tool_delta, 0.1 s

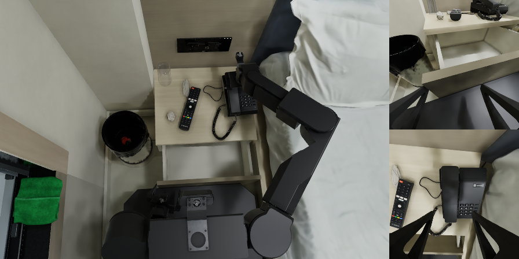R 227 1035 538, -2 98 19, 99 -1 14, 76. L -66 1219 120, 20 43 88, 97 1 -23, 100. Camera 1548, 4 95 31, 100 -4 0

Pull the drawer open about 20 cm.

R500500500500500500501 L503499499499501500499
